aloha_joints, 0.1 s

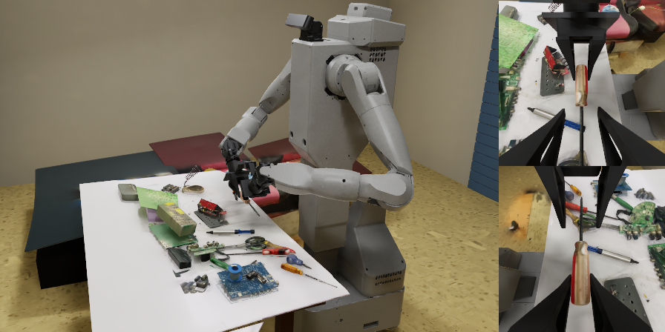R joints -21 -44 56 113 -14 -31 42, 387 21 121, 0 74 -67, 100 0 0, 27. L joints -3 44 -21 -117 1 24 67, 388 103 152, -1 -75 -67, -100 1 0, 46. Camera 991 1686 888, -33 -88 -34, -93 36 0
[-0.055, 0.762, -0.362, -2.037, 0.009, 0.416, 1.167, 0.51, -0.361, -0.764, 0.974, 1.967, -0.238, -0.534, 0.740, 0.30]

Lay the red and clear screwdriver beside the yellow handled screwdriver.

[-0.054, 0.766, -0.358, -2.038, 0.006, 0.416, 1.163, 0.52, -0.361, -0.764, 0.974, 1.967, -0.239, -0.534, 0.740, 0.15]
